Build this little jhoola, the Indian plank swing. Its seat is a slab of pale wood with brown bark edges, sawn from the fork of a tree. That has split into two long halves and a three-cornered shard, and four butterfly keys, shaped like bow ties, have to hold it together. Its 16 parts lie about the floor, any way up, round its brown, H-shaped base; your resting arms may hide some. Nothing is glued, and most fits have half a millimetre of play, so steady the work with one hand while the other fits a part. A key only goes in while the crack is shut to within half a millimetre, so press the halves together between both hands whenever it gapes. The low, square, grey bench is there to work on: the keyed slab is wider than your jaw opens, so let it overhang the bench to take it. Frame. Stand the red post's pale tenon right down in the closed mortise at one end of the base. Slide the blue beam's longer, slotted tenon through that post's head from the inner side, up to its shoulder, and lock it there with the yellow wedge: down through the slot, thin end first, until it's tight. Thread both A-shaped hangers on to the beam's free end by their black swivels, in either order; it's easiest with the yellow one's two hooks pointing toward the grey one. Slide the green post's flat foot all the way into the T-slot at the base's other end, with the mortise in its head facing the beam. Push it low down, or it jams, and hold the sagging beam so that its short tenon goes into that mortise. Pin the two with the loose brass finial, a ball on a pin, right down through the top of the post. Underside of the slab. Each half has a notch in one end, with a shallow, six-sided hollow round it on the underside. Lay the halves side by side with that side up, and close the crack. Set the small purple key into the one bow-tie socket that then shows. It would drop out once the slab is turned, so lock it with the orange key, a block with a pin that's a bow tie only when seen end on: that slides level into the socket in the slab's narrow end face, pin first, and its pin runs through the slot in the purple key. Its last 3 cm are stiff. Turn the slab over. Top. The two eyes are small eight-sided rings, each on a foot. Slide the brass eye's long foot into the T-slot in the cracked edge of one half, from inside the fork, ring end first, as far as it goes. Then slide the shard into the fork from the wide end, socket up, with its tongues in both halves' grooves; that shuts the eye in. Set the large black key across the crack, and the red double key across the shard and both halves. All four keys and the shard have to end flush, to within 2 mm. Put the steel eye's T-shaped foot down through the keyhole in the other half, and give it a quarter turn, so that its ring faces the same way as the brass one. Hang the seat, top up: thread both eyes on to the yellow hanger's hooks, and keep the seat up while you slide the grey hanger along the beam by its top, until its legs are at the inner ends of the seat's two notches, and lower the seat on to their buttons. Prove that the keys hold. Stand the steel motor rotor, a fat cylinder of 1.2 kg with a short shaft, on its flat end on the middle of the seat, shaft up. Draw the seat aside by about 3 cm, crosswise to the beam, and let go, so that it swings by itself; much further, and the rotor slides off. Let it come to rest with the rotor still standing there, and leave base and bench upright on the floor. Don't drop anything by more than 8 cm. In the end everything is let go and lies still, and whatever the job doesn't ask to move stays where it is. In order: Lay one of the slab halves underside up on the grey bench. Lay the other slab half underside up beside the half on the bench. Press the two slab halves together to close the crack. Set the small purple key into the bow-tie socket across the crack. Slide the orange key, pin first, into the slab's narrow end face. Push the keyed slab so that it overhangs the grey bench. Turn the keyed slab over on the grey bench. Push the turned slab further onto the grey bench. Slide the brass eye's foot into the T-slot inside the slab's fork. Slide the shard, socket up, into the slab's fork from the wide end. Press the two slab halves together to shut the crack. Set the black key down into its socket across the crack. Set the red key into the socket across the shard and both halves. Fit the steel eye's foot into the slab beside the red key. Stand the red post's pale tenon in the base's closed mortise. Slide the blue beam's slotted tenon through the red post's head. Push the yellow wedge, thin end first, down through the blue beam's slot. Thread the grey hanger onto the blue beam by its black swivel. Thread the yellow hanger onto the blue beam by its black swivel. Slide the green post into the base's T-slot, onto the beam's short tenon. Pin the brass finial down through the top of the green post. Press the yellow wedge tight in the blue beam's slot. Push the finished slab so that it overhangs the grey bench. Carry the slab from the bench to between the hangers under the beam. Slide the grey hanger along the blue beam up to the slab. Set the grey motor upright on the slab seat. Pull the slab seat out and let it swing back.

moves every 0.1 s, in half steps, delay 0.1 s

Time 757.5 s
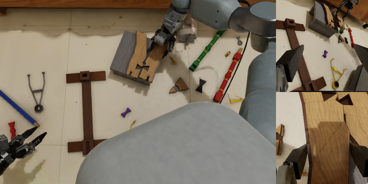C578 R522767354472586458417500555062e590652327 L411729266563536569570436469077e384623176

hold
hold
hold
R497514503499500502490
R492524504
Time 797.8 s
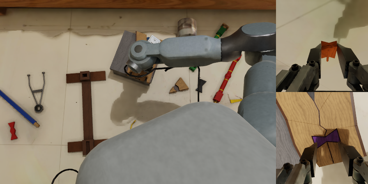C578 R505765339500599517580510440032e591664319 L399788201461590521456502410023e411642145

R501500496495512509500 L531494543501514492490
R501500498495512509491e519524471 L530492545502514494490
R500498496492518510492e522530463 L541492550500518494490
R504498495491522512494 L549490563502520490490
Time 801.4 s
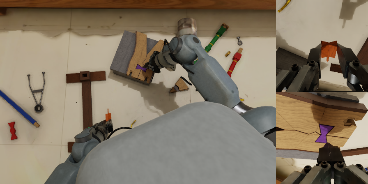C578 R506765338451587507489501401000e593698258 L469778281514589544403520490023e415680174

R483520500 L528494540505514504490e480512554
R495508502 L526494540504516506490
L538496546504520508490
L548490561507522509490
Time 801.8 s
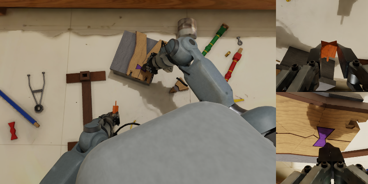C578 R504768338451587506489500401000e589700257 L476777290516588545401517503023e414684185

L528494538504514506490e487508559
L527496536504514508490e481502568
L529496547506520513490
L542490552507522509490
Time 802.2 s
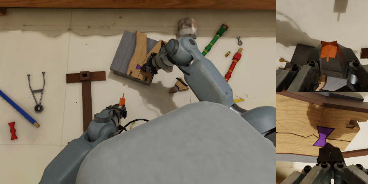C578 R503768338451587506489501401000e588700257 L483776299517587546402511515023e414687197

L524494532504514506490
L516498527502510507490e485492558
L518498526502510507490e482490566
L519494530506512507490
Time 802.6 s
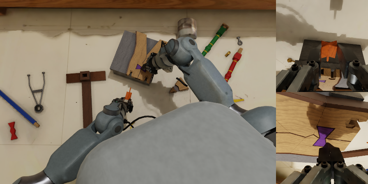C578 R503768338451587506489501401000e588700257 L489775305518587546403506525023e415689208

L513498522504510506490
L510500514500506504490e490490543
L509496516501506503490e484486548
L504496517502506505490
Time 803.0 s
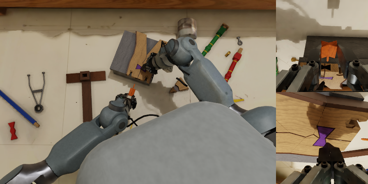C578 R503768338451587506489501401000e588700257 L493774309518587547405503531023e413688216

L508498514502506505490
L510498512501506503490e492488538
L505498510e485482541
L496496511
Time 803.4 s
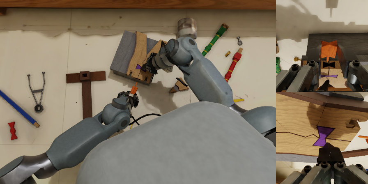C578 R503768338451587506489501401000e588700257 L495774311518587547406501535023e412686222

L499498504
hold
hold
R499506502 L501500509
R497512501 L501502513
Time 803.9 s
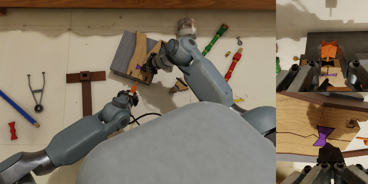C578 R503768338451587506489501401000e588700257 L495774312518587547406500535023e411685225

R498512499 L501502513502498501490
R501510498 L500500506e492486527
R503512499 Le486480531
R504512495 L497498503
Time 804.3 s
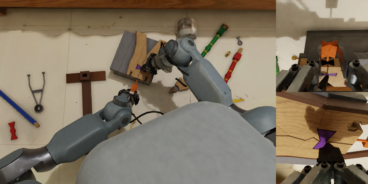C578 R503771338451587506489501401000e588700257 L495774314517586548406500534023e412684228

R505512493
R507510494
R507510494 Le494492511
R507510492 Le494492511
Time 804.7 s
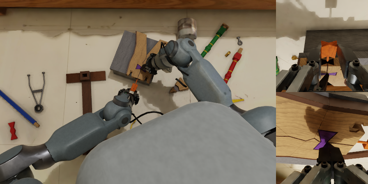C578 R503771339450586507489502401000e588700257 L495774314517586548406500534023e411683230

R507510492
R507510494
R507510494
R507510492
R507510492
R507510494 L502500505
R507510494 L504500512
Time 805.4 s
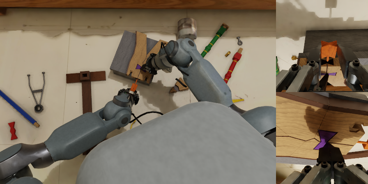C578 R503771339450586507489502401000e588700256 L495774314517586548406500534023e410682232

R507510492 L505500510
R507510492 L505500510e498488527
R507510494 L504500512e499486532
R507510494 L501498513
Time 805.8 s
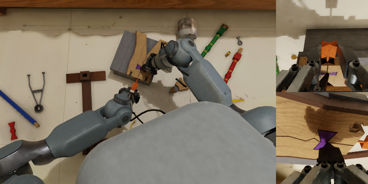C578 R503771339450586507489502401000e588700256 L496774316517586548406500534023e410681234

R507510492 L502502511
R507510492 L506502513
R507510494 L505500510e501490522
R507510494 L505500510e499488525
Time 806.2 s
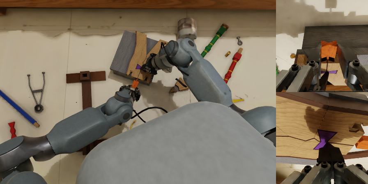C578 R503771339450586507489502401000e588700256 L496774318517586548406500534023e411680237

R507510492 L503500514
R507510492 L505500510
R507510494 L502500505
R507510494
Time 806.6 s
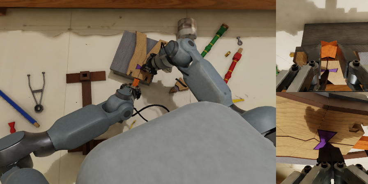C578 R503771339450586507489502401000e588700256 L497774320517586548406500534023e411679241

R507510492
R507510492
R507510494
R507510494
R507510492
R507510492
R507510494
R507510494 L499500502
R507510492 L501500503
R507510492
R507510494 L501500503e498490516
R507510494 L500500504e497488518
R507510492 L500500506
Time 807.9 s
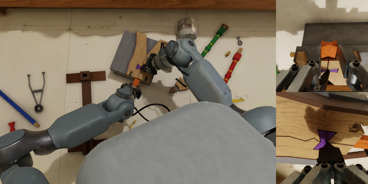C578 R503771339450586507489502401000e588700256 L498774320517586548406500534024e411678242

R507510492 L501500503
R507510494
R507510494
R507510492 L499500502
R507510492 L499500502e497488514
R507510494 L499498502e496488516
R505510493 L499496502
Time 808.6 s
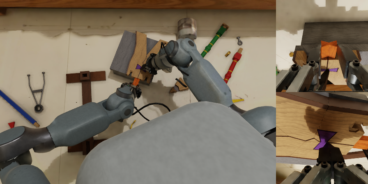C578 R503771339450586507489502401000e588700256 L498774321517586548406500534024e411677244

R507510492 L502496501
R507510492 L502498501
R507510492 L502500501
R507510492 L501502503
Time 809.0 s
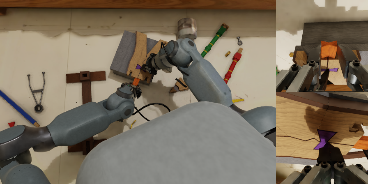C578 R503771339450586507489502401000e588700256 L498774321517586548406499534024e411676245

R507510492 L502502505
R507510492 L502502505
R507510492 L500500500
R505510491 L500500500
R505508491
R505508491
R505508491 L495502496
R505508491 L491504495
R505508491 L486506491
